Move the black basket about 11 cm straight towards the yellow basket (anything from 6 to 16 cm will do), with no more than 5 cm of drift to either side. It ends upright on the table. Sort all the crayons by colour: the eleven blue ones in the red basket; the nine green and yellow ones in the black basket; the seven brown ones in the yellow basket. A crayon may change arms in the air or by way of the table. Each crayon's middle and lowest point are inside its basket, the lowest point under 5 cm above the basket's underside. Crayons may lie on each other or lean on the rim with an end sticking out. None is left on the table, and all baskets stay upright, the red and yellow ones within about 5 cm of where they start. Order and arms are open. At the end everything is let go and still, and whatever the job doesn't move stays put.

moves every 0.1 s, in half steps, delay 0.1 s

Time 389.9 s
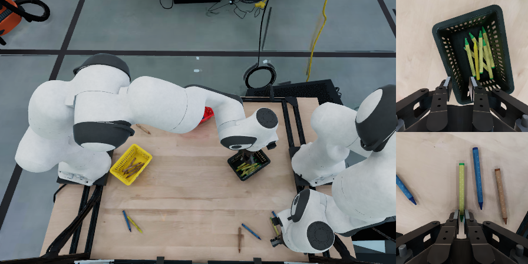C565 R579750254500600500595500532007e597587293 L541732337492600503526505404028e447606321

R486454515500508500493 L405488551495524520500
R473442529501516499493 L406488549495524520500
R454444547501524499493 L404488548494526519500
R442450561501530499493 L404488545494526519500
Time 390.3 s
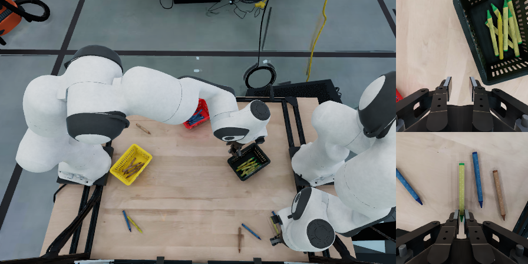C565 R576745256501600499596499527007e598584299 L529732345482598504516507402028e444603323

R438460568503534497493 L404488542492526517500
R441468571503536494493 L404488542492526517500
R445472569503538494493 L404488540491528516500
R446472567503540494493 L404488540489528515500
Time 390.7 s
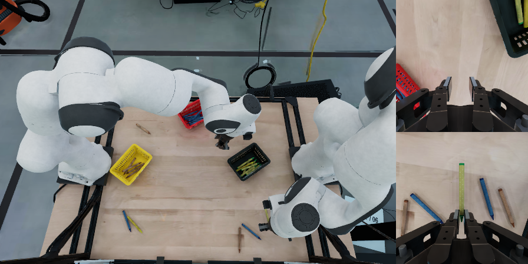C565 R565740267502600500600498509007e601580308 L516732352473596505505507400028e440599326

R451472569503542494493 L404488537489528515500
R451472572501544493493 L402488535489526512500
R454470574501544493493 L402488533491526510500
R455470576501544493493 L402488530489526509500
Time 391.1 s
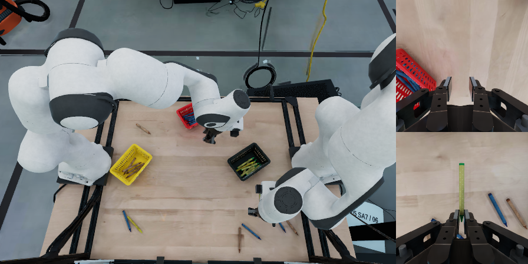C565 R557736277504600500599496488007e603579315 L502732358466594506493504400028e436595328

R461470578503546494493 L402488527489528506500
R464472581503548494493 L403488525489528503500
R471476582504548493493 L405488524490528502500
R474482585504548493493 L408490524490528499500
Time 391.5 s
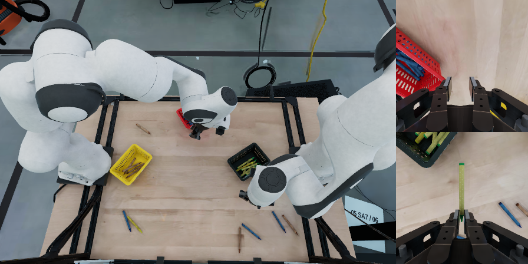C565 R551733289507600499594493467007e606578320 L488732363461592507482500402028e430591330

R478488589505548494493 L407492521490528496500
R480492590505546494493 L409494520491528495500
R486494593505546494493 L409498517491528492500
R487496594507544493493 L410504515493528490500
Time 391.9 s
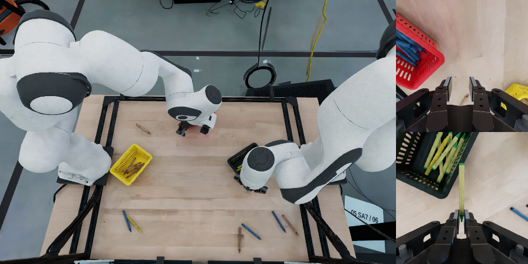C565 R547732303509600499584491447007e607577324 L473732367460591510470497405028e423587332

R490496594507544493493 L410508512493526490500
R491496592507542493493 L411512511494526489500
R494506589505540494493 L413512509495526490500
R494516587507538495493 L414514508497526489500
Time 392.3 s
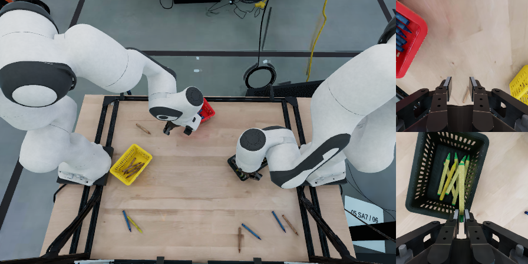C565 R546732317512599498571490431007e607577327 L459735369461591514459497409028e416584334

R497542562507532495493 L415512507497526489500
R500570538505526494493 L415512507497524489500
R501582517507518495493 L418514506498520490500
R500584506504512496493 L418516506500518489500
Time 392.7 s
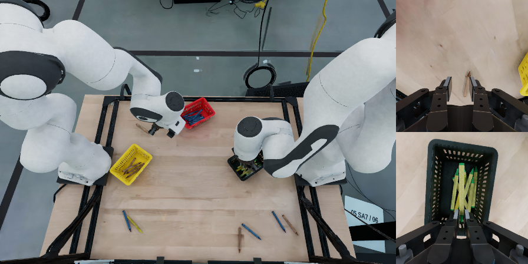C565 R546736325512599498562491422007e602578327 L445738371464591519447497415028e410582336

R496564502504506496514 L434526507500514489500
R491542498503504497512 L448536509500512489500
R483512498501502499512 L469540510500506492500
R479490497 L484542512500504494500
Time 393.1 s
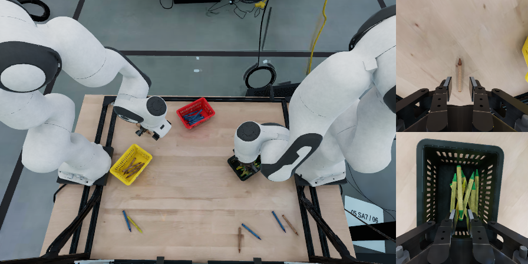C565 R548743325514599499560490420020e593580325 L434743372468592522441499419028e409582339

R477470495 L496538513
R480456495 L503532514
R484450496 L506526517
R486458498 L512516519
